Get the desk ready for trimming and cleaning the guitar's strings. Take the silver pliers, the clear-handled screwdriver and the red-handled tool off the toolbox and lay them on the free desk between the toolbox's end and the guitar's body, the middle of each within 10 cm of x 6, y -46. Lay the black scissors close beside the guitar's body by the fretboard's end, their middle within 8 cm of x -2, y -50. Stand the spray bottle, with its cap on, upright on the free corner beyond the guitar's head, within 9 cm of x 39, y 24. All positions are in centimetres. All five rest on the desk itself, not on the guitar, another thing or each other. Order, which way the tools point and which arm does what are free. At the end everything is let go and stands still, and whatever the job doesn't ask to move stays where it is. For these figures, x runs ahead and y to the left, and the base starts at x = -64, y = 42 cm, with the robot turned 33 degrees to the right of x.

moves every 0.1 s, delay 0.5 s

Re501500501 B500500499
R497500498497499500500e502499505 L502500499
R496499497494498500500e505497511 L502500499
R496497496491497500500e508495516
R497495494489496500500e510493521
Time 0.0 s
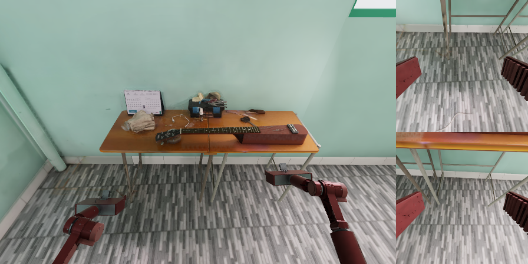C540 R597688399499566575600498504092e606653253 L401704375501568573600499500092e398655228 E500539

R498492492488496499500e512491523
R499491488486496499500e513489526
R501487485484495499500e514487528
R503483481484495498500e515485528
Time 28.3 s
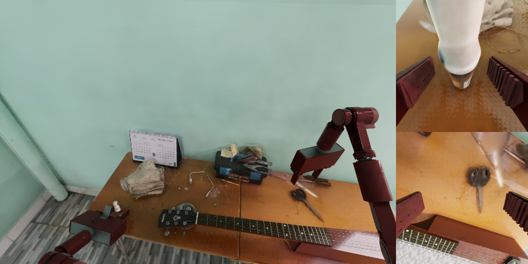C539 R602653369500600501596500527092e622624293 L416682352521560577597500475060e390645202 E500539

L497492490
L497493489
L497493489
L497492489
L497492489
L497493490
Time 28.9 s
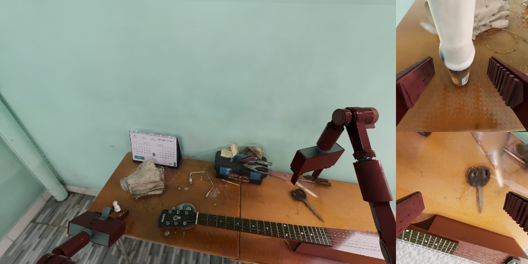C539 R602653369500600501596500527092e622624293 L416679349521559578597499475060e390644199 E500539

L497493490
L497492489
L498496494
L500500498
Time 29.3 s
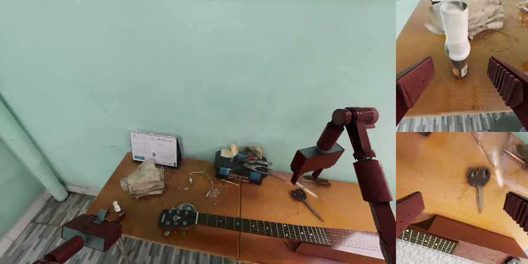C539 R602653369500600501596500527092e622624293 L415676344521559578597499475060e389642195 E500539

L500500500
hold
hold
R505517508500501501500e496504497
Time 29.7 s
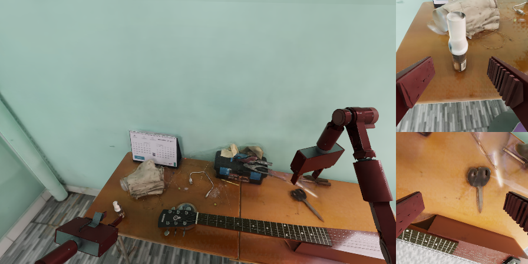C539 R602653369500600501596500527092e622624293 L414673341521559578597500475060e388641192 E500539

R518559519500502501500e485515488
R529592517499503499500e478523481
R524579505499502498500e483518483
R508535498e493508491
R501507498
hold
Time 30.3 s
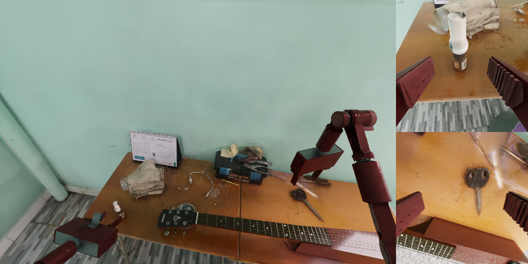C539 R606664373500600501596500526092e620627291 L414673341521559578597500475060e388641192 E500539

hold
hold
R500502500
R500504501
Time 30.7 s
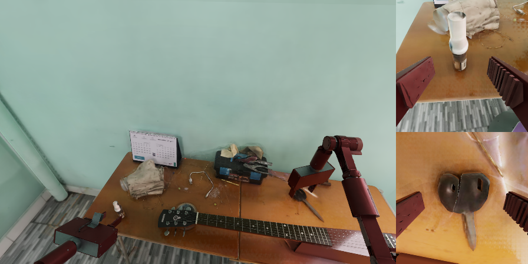C539 R612685374502600500597499525092e615632286 L414673341521559578597500475060e388641192 E500539

R500505501
R500504501
R499504501
R499504501
R500504500
R500504499
R500504499
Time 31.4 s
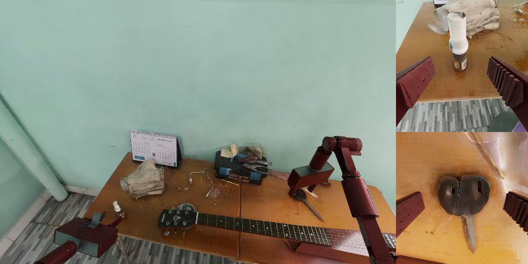C539 R612686374501600500597499525092e615632286 L414673341521559578597500475060e388641192 E500539

R500504500
R500504500
R500504500
R500503500
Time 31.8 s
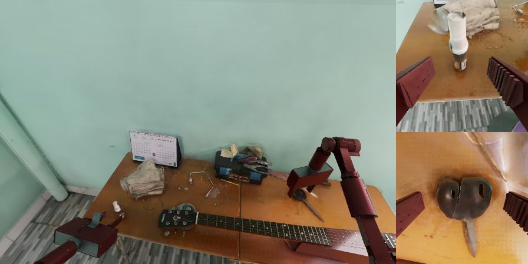C539 R611688375501600500597499525092e615632286 L414673341521559578597500475060e388641192 E500539

hold
hold
hold
hold
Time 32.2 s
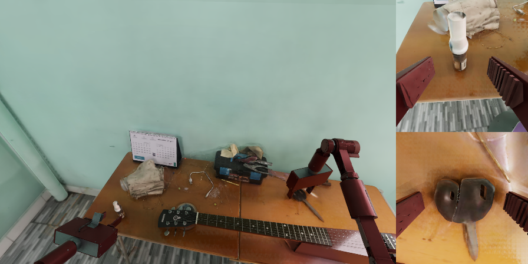C539 R611689375501600500597499524092e615632286 L414673341521559578597500475060e388641192 E500539

R500500499499500500494
R500500500499500500494
R500501500500500500489
R500500500500500500489
R500500500500500500489
R500500500500500500489
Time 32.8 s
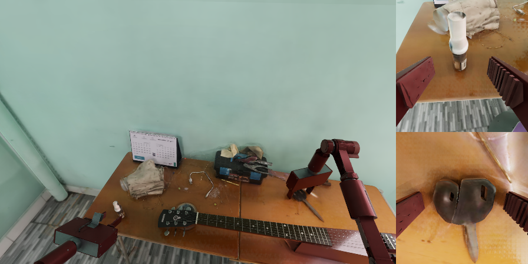C539 R612690374501600500597499524089e615632286 L414673341521559578597500475060e388641192 E500539

R500500500500500500489
R500500500500500500489
R500500500500500500489
R500500500500500500489
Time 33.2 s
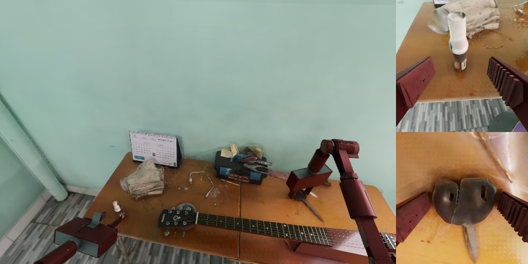C539 R612690375501600500597499524073e615632286 L414673341521559578597500475060e388641192 E500539

R500500500500500500494
R500500500500500500494
R500495500500500500494
R500490500500500500504
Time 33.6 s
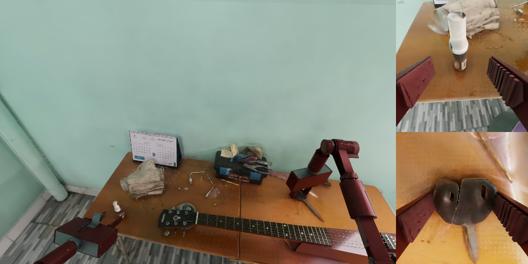C539 R612690375501600500597499524065e615632286 L414673341521559578597500475060e388641192 E500539

R500489500
R500488500
R500493500
hold
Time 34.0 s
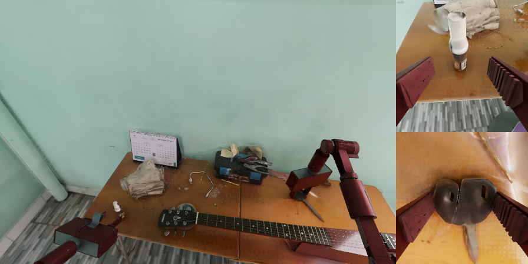C539 R611689375501600500597499525065e615632286 L414673341521559578597500475060e388641192 E500539

hold
hold
R510502489500495500500e511503489
R530504463500484501500e533509463
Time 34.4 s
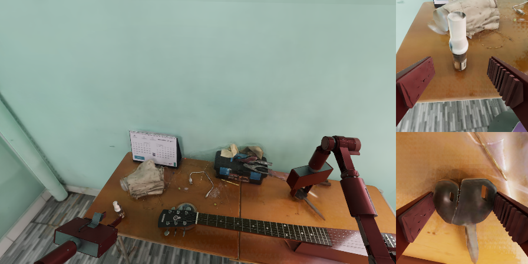C539 R611685375501600500597499525065e615632287 L414673341521559578597500475060e388641192 E500539

R541504443500476500500e547509444
R534503449500480499500e539505451
R516502475499492499500e517501477
R503501494
hold
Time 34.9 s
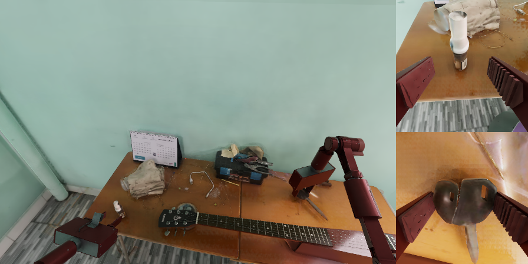C539 R615685369500600500593500537065e620633281 L414673341520559578597500475060e388641192 E500539

hold
hold
R500501501
R499503501
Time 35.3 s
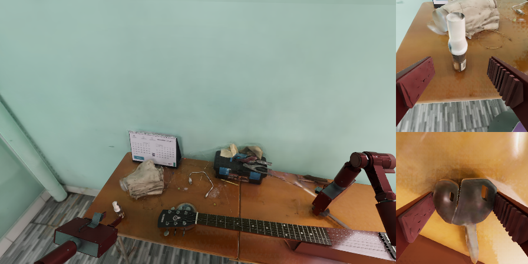C539 R626686355501600499585499552065e632634268 L414673341521559578597500475060e388641192 E500539

R499504501
R500504500
R500503500
R500503501
R500504501
R499505500
R499505500
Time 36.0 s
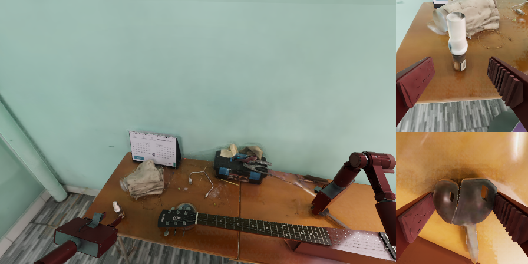C539 R625687356501600500585499552065e631635269 L414673341521559578597500475060e388641192 E500539

R500504500
hold
hold
hold
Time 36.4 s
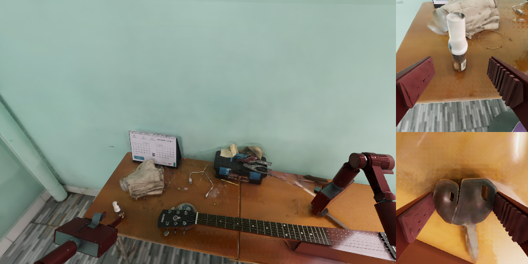C539 R625688356501600500586499552065e631635268 L414673341521559578597500475060e388641192 E500539

hold
R500500500500500500514
R500500501500500500514
R499500501500500500505
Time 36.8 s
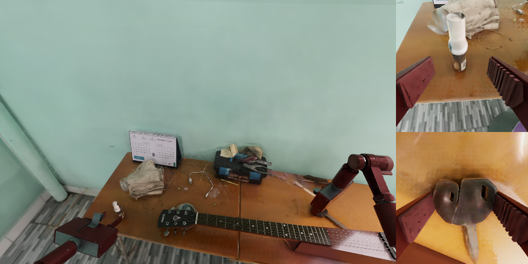C539 R625689356501600500586499552065e631635268 L414673341521559578597500475060e388641192 E500539

hold
hold
hold
R500496500
R500491500
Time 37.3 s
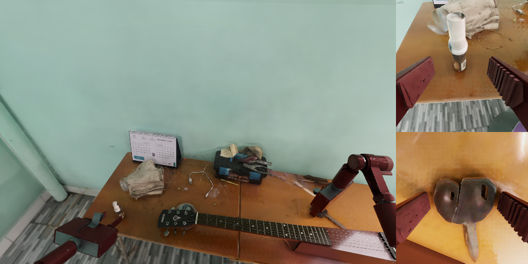C539 R625689356501600500586500552078e631635268 L414673341521559578597500475060e388641192 E500539

R500490501
R500490501
R500490500
R499490500
R500494500
R500498501
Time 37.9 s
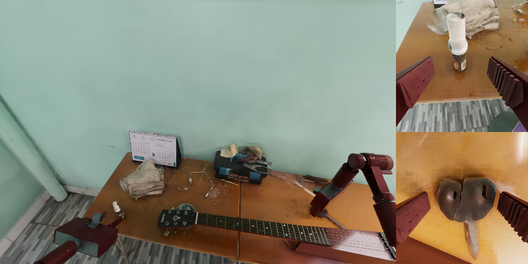C539 R625687356501600500585499552078e631635269 L414673341521559578597500475060e388641192 E500539

hold
hold
hold
R489497508500497500500e493500509
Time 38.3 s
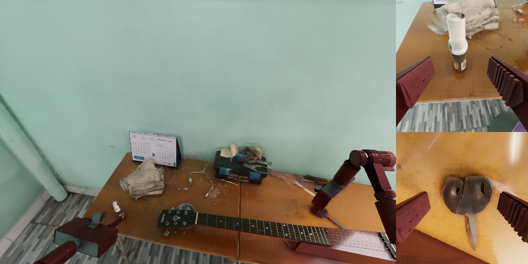C539 R624684356501600500585499553078e631634270 L414673341521559578597500475060e388641192 E500539

R462487528500488502500e475498532
R432472549500478503500e454491558
R411456558500471502500e439480572
R407443557500469500500e436469571
R420442544501473498500e444465558
R448458527502482498500e463475535
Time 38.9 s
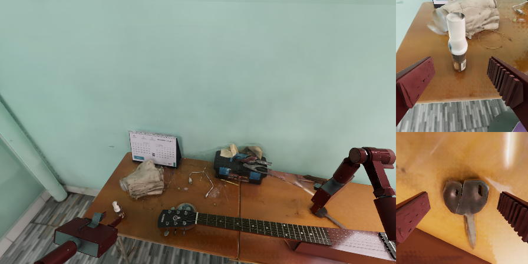C539 R619681361500600500581500558078e625632278 L414673341521559578597500474060e388641192 E500539

R479483510501493499500e485489513
R496497502
hold
hold
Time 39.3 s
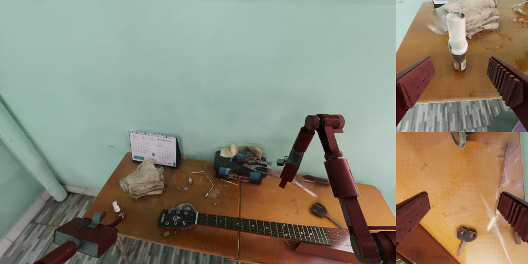C539 R581659382500600500548500588078e604625300 L414673341520560578597500475060e388641192 E500539

hold
R488504508500496501500e490496505
R465512522500488501500e471488513
R460513523499487500500e467486514
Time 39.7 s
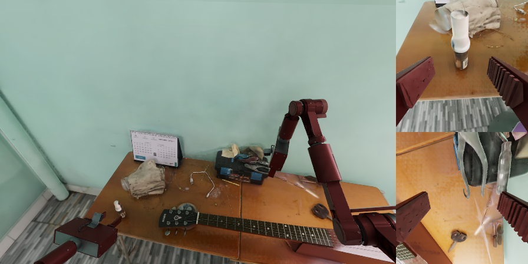C540 R580660381501600501543499590078e598624303 L418678338521560578597500474060e392646189 E500539

R478506510499494500500e482492507
R494500502
hold
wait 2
R503502501502500499471
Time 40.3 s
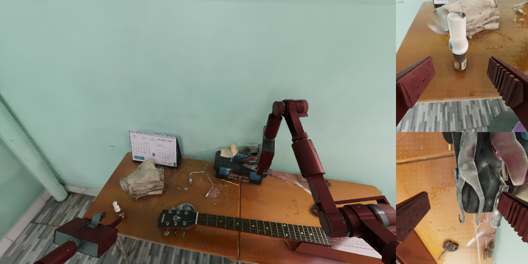C539 R563660391501600499529500596078e587616309 L414673341520560578597500475060e388641192 E500539

R505503503503500499471
R504503502502501499490
R502504501
R501505501502500499500
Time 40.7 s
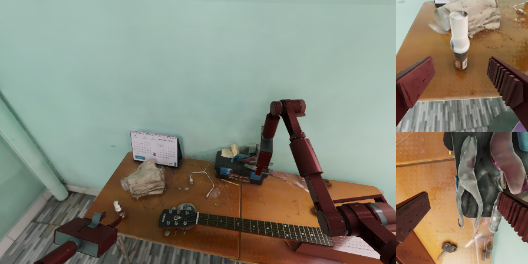C540 R567665388501600499530500596078e590621306 L418678338521560578597500474060e392646189 E500539

R501505501e494507494
R500505500501501500500e492505495
R499504499
R500504500
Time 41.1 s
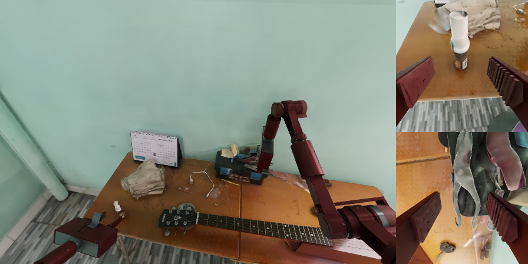C540 R569666388502600502530497595050e591622305 L418678338521560578597500474060e392646189 E500539

R500504500
R500504500
R500504500
R499504500
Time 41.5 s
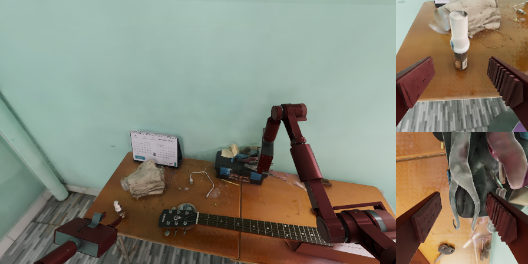C540 R570668389503600504531495595050e590624303 L418678338521560578597500474060e392646189 E500539

R499504500e493503497
R500504500e492503497
R499504499
R499504500
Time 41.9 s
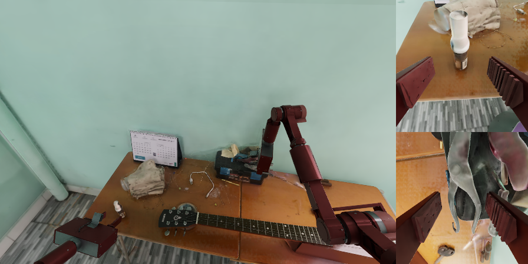C540 R570669389503600505531495595050e589625303 L418678338521560578597500474060e392646189 E500539

R500502500
hold
hold
hold
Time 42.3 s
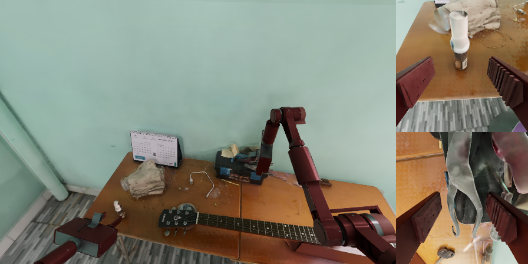C540 R569671389503600504531495595050e588625302 L418678338521560578597500474060e392646189 E500539

R500500500500500500494
R500500500500500500494
R500500500500500500489
R500500500500500500489
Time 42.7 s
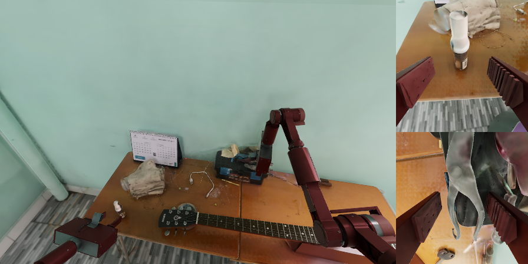C540 R569672389503600504531495595048e587625302 L418678338521560578597500474060e392646189 E500539

R500500500500500500489
R500500500500500500489
R500500500500500500489
R500500500500500500494
R500500500500500500494
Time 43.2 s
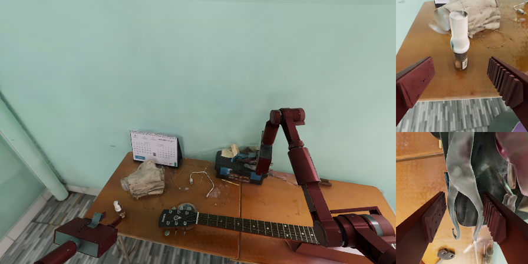C540 R569672389503600504531495595037e587625302 L418678338521560578597500474060e392646189 E500539

R500495500500500500494
R500490500500500500504
R501489499
R501489498
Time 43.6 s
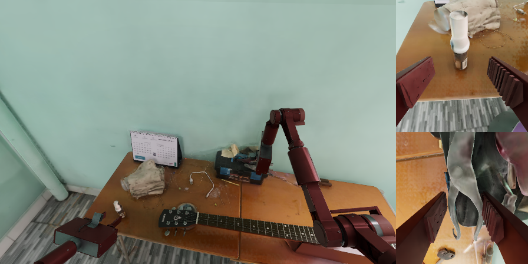C540 R569672389503600504531495595037e587625302 L418678338521560578597500474060e392646189 E500539

R501494499
hold
hold
hold
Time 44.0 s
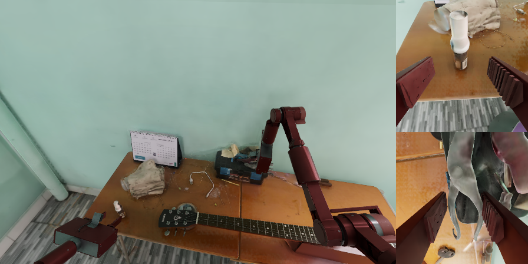C540 R569669388503600505531495595037e587625302 L418678338521560578597500474060e392646189 E500539

R503499491500503500500e506507494
R508498469501511500500e518520481
R510499451501515500500e527528471
R507502455499510500500e523522475
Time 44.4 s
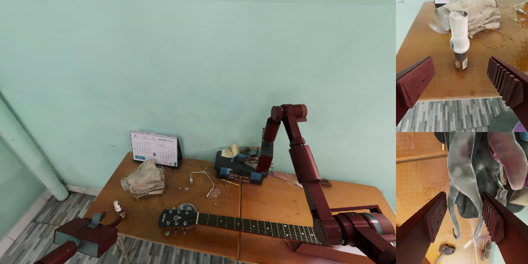C540 R569667388503600505531495595037e589626301 L418678338521560578597500474060e392646189 E500539

R504502480499504500500e510509489
R501501496
hold
hold
hold
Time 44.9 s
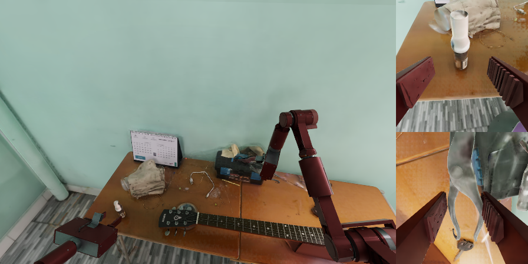C540 R573667372503600504547495588037e595632295 L418678338521560578597500474060e392646189 E500539

hold
R503506496500504500500e500504494
R512521484500515501500e500516478
R523537469500526501500e501527460
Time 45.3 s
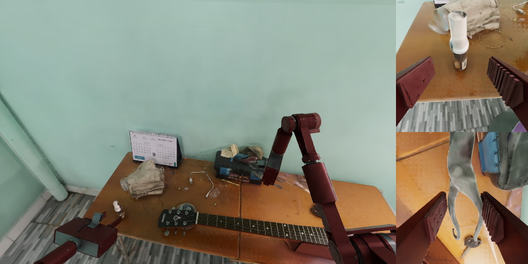C539 R569662374503600504547495588037e593631294 L414673341521560578597500475060e388641192 E500539

R533545456500534501500e502532446
R538545450500536500500e501530442
R536539453498531498500e501522448
R525524467498520498500e501512467
R510509487500507499500e501505486
R502502497
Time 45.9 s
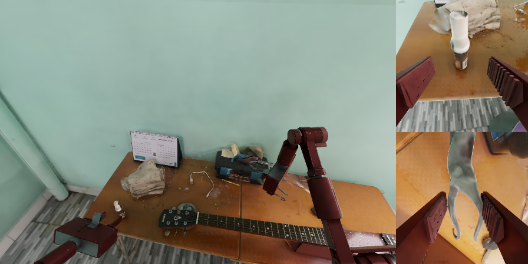C540 R584682357504600503580495560037e597644277 L418678338521560578597500474060e392646189 E500539

hold
hold
hold
R499502500
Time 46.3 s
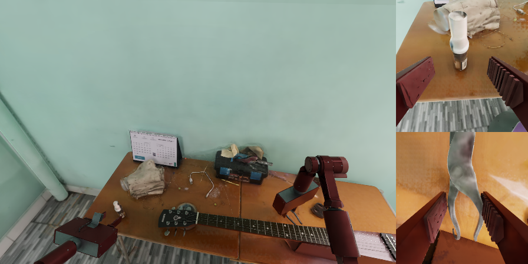C539 R589685350506600501592494538037e595645267 L414673341521560578597500474060e388641192 E500539

R499504500
R500504500
R500504500
R500503500
R500504500
R500504500
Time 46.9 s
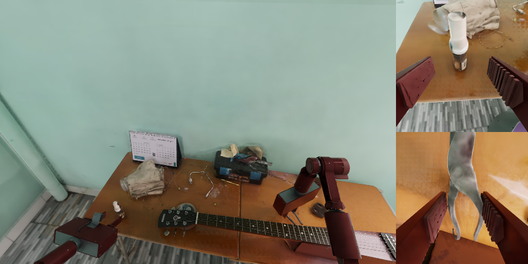C539 R589686350506600502592494539037e595645266 L414673341521560578597500475060e388641192 E500539

R500504500
R500504500
R500503500
R500502500
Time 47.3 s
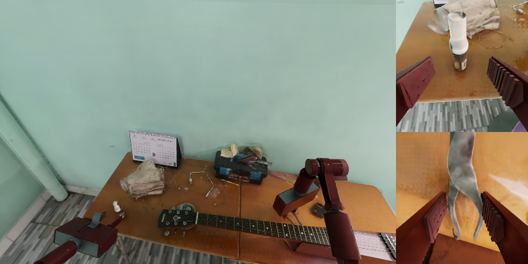C539 R589687350506600502592494539037e595645266 L414673341521560578597500475060e388641192 E500539

hold
hold
hold
R499500500500500501514
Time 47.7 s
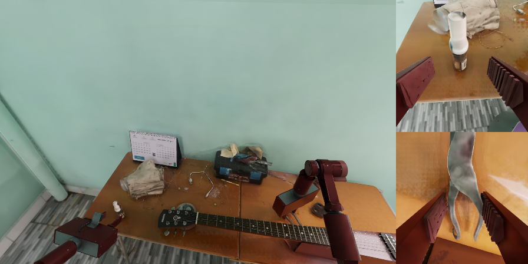C539 R590689350506600502592494539037e595645265 L414673341521560578597500475060e388641192 E500539

R500500500500500501514
R500500500500500500505
hold
hold
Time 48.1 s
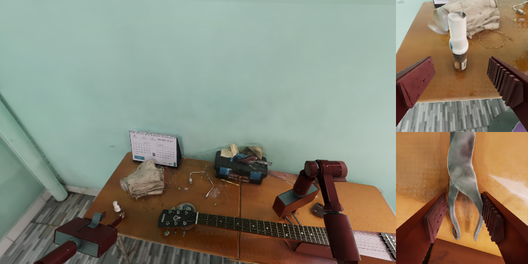C539 R589689350506600502592494539041e595646265 L414673341521560578597500475060e388641192 E500539

hold
R500496500
R500492500
R499490500
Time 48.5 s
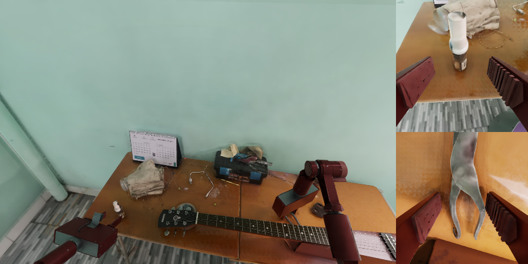C539 R589689350506600502592494539050e595645265 L414673341521560578597500475060e388641192 E500539

R499490500
R500490501
R500490500
R500494500
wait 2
